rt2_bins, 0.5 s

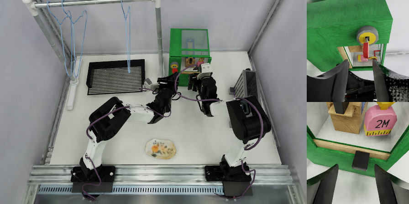R 463 -197 119, 97 14 -20, 14 -99 0, 61. L 428 -82 180, 99 -10 -5, 3 -13 99, 43. Camera -174 -13 980, 50 4 -87, 0 -100 -4

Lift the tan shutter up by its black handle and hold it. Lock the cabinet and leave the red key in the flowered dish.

0 128 128 128 128 128 128 76 136 128 128 127 128 130 127
